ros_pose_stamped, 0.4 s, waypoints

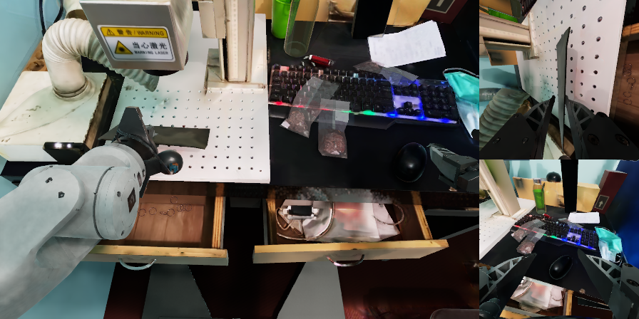R 364 -316 134, 80 18 -57, 25 -97 5, 82. L 404 195 59, 75 2 -67, -67 3 -75, 22. Camera 112 21 518, 48 1 -88, 3 -100 0
right_pose: {position: {x: 0.3642, y: -0.3164, z: 0.1340}, orientation: {x: -0.878, y: -0.124, z: -0.460, w: 0.036}}
right_gripper: {position: 0.0822}
left_pose: {position: {x: 0.4038, y: 0.1950, z: 0.0591}, orientation: {x: -0.638, y: 0.653, z: -0.277, w: 0.302}}
left_gripper: {position: 0.0224}

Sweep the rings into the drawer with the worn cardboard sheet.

left_pose: {position: {x: 0.3889, y: 0.1946, z: 0.0391}, orientation: {x: -0.640, y: 0.651, z: -0.275, w: 0.301}}
left_gripper: {position: 0.0321}
